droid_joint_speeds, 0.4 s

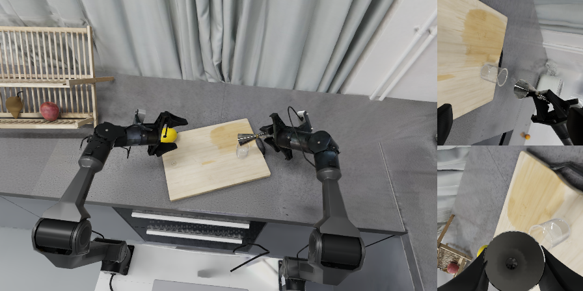R joints -2 83 -74 47 55 25, 377 -167 181, 54 57 -63, -43 -45 -78, 38. L joints -1 78 -67 -64 60 -13, 331 116 203, 44 -77 -46, 30 -36 88, 97. Camera -126 -37 883, 53 3 -85, 9 -100 2

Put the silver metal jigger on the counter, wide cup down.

[-0.19, 0.05, -0.19, -0.37, 0.13, -0.17, 0.68, 0.10, 0.09, -0.13, 0.21, 0.10, 0.28, 0.00]
